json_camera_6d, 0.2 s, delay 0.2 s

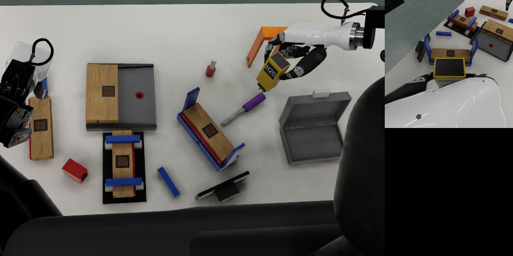R 175 -123 832, -67 67 32, -63 -74 23, 39, tips -36 116 223, -30 171 204, -40 120 159, -60 125 150, -80 130 142. L -334 -108 891, 2 26 97, 4 -97 26, 70, tips 35 101 227, 27 186 205, 41 123 159, 61 128 151, 82 134 144. Camera 879, 14 -40 -91
{"right": {"position": [0.175, -0.123, 0.832], "rotation": [-0.385, 0.047, -0.922, -0.630, -0.743, 0.225], "gripper": 0.039, "thumb": [-0.036, 0.116, 0.223], "index": [-0.030, 0.171, 0.204], "middle": [-0.040, 0.120, 0.159], "ring": [-0.060, 0.125, 0.150], "little": [-0.080, 0.130, 0.142]}, "left": {"position": [-0.334, -0.108, 0.891], "rotation": [-0.999, -0.032, 0.030, 0.039, -0.966, 0.256], "gripper": 0.070, "thumb": [0.035, 0.101, 0.227], "index": [0.027, 0.186, 0.205], "middle": [0.041, 0.123, 0.159], "ring": [0.061, 0.128, 0.151], "little": [0.082, 0.134, 0.144]}}

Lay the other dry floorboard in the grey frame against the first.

{"right": {"position": [0.175, -0.123, 0.832], "rotation": [-0.385, 0.046, -0.922, -0.631, -0.742, 0.227], "gripper": 0.000, "thumb": [-0.036, 0.116, 0.223], "index": [-0.030, 0.171, 0.204], "middle": [-0.040, 0.120, 0.159], "ring": [-0.060, 0.125, 0.150], "little": [-0.080, 0.130, 0.142]}, "left": {"position": [-0.327, -0.084, 0.885], "rotation": [-0.945, -0.322, 0.062, 0.325, -0.893, 0.311], "gripper": 0.075, "thumb": [0.035, 0.102, 0.226], "index": [0.027, 0.185, 0.205], "middle": [0.041, 0.123, 0.159], "ring": [0.061, 0.128, 0.151], "little": [0.082, 0.134, 0.144]}}
